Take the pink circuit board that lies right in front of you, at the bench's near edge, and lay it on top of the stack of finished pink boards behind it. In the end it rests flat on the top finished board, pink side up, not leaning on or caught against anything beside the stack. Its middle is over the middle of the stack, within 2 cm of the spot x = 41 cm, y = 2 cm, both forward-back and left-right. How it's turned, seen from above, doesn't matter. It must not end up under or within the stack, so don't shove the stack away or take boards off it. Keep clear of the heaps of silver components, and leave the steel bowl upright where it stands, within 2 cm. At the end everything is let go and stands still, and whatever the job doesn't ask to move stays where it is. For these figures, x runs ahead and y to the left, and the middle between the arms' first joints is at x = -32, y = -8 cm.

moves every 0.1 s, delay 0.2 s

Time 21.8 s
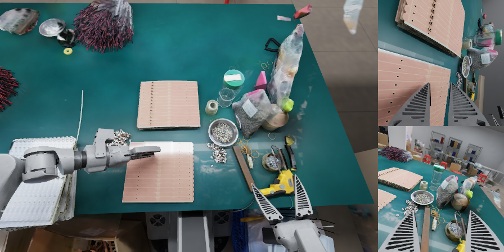C568 R571639260495541591595473517119e554595099 L473665289575562523560422515045e392586199

L507495533499505506500
L512492538498506505500
L511490524499505502500
L511494518500503501500
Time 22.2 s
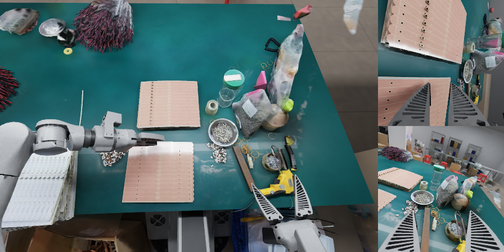C568 R571639260495541591595473517119e554595099 L476666302571569515567427514045e401580218

L506509515500503502500
L507507512
L506502508
L503508501e511493509
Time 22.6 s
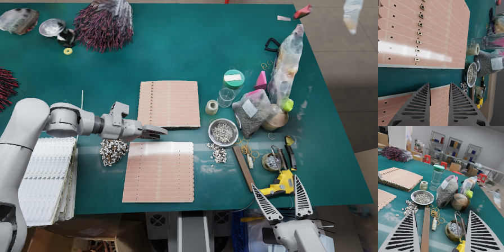C568 R571639260495541591595473517119e554595099 L478668308571570512569428511045e411573231

L501511500e509493508
L498502507
L499503504
L500506500
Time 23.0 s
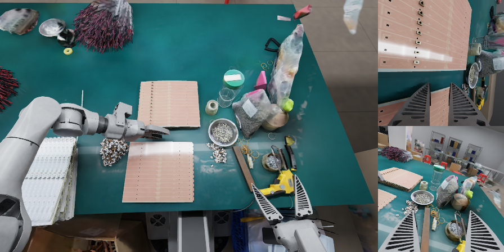C568 R571639260495541591595473517119e554595099 L479672309571569512569428511045e415571234

L500506500
L500506499
L500504500
L500504499e507495505
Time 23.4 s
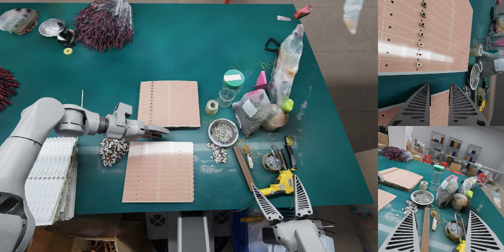C568 R571639260495541591595473517119e554595099 L479674309571569512569428511045e417571235

L500504499e507495505
L500500500500500500500
hold
hold
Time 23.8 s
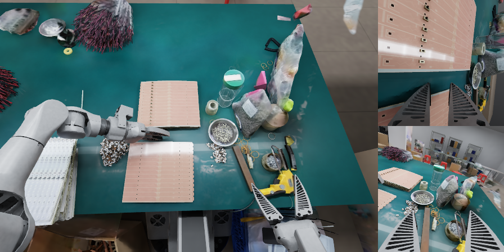C568 R571639260495541591595473517119e554595099 L479676308571569511568428512045e418570236

hold
L501488498
L501475499
L498482498
L498495498
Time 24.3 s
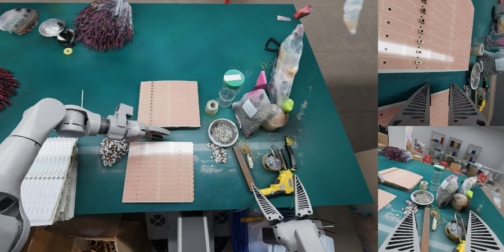C568 R571639260495541591595473517119e554595099 L480671308571570511569428512045e416569235

hold
L501499498
L501499498
hold
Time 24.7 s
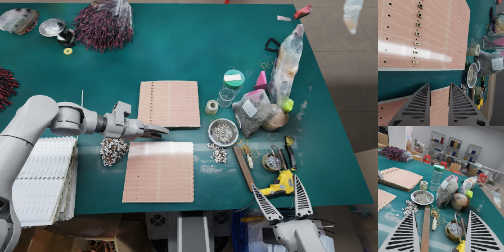C568 R571639260495541591595473517119e554595099 L479670308571570511569428512045e414568234

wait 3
L500504500
L500507501
L499511501
L499512502
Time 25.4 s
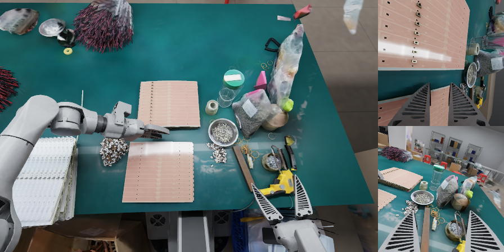C568 R571639260495541591595473517119e554595099 L479671307571570511569428512045e415568235

L500510502
L500508502
L499506497
L499504492
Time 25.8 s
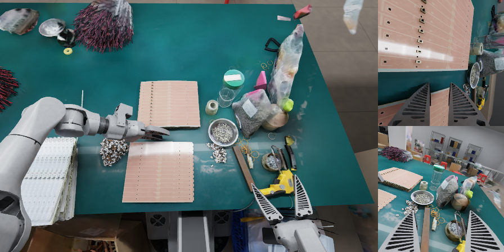C568 R571639260495541591595473517119e554595099 L479674307571569511568428512045e417569235

L498502485e473497483
L496503480e469496480
L493502477
L496501476
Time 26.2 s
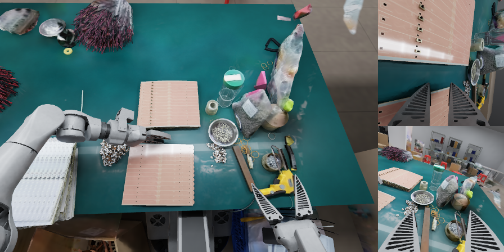C568 R571639260495541591595473517119e554595099 L481675302572569510568428512045e411570231

L496503483
L496503487
L497502487
L497502487
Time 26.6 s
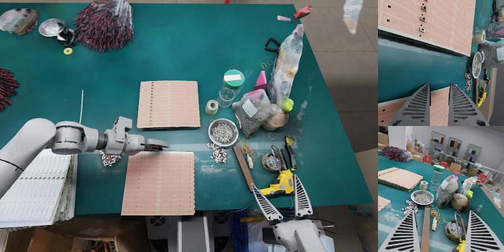C568 R571639260495541591595473517119e554595099 L480675293571569511569428512045e401570223

L498501490
L499501494
L499501495
L499501495
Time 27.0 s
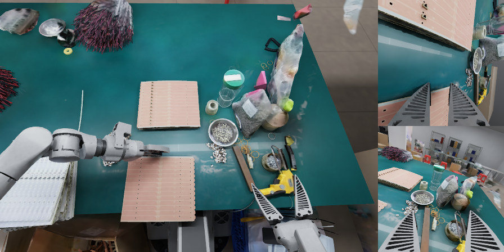C568 R571639260495541591595473517119e554595099 L480675289571570511569428512045e398569219

L498502496
L498502496
L499501496
L499501496
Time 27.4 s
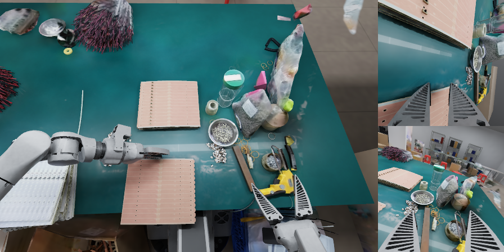C568 R571639260495541591595473517119e554595099 L480675287571570511569428512045e396569217

L499501498
hold
hold
hold
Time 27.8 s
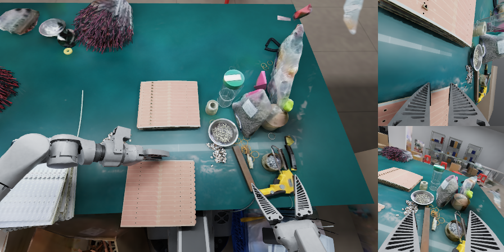C568 R571639260495541591595473517119e554595099 L480675285571570511569428512045e395569216

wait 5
L500497501
L500493502
L499480501501499499500
L498471499
L491474489502497497500
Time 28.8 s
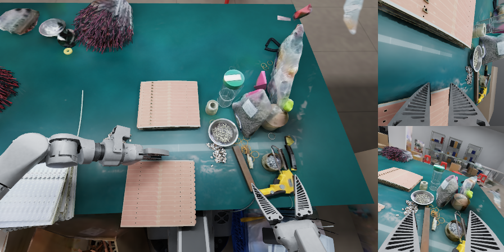C568 R571639260495541591595473517119e554595099 L480673286571570511569428512045e394568214

L486479478504494495500
L486490481502495497500
L484497479502494497500
L484497474504493495500
